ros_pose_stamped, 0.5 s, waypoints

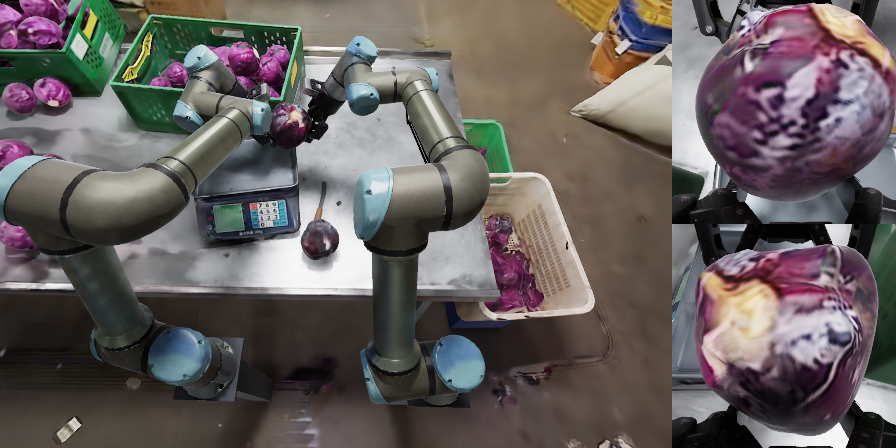R 666 68 204, -7 53 -85, 99 13 0, 74. L 646 166 204, 6 -46 -89, -99 -13 0, 74. Camera -118 -44 1032, 48 1 -87, 3 -100 0
right_pose: {position: {x: 0.6658, y: 0.0685, z: 0.2041}, orientation: {x: -0.634, y: -0.722, z: -0.182, w: 0.207}}
right_gripper: {position: 0.0739}
left_pose: {position: {x: 0.6464, y: 0.1659, z: 0.2036}, orientation: {x: 0.730, y: -0.640, z: 0.178, w: 0.157}}
left_gripper: {position: 0.0745}

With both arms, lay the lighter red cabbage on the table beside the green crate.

right_pose: {position: {x: 0.6851, y: 0.0417, z: 0.1937}, orientation: {x: -0.634, y: -0.722, z: -0.181, w: 0.209}}
right_gripper: {position: 0.0738}
left_pose: {position: {x: 0.6663, y: 0.1382, z: 0.1943}, orientation: {x: 0.730, y: -0.641, z: 0.179, w: 0.156}}
left_gripper: {position: 0.0742}
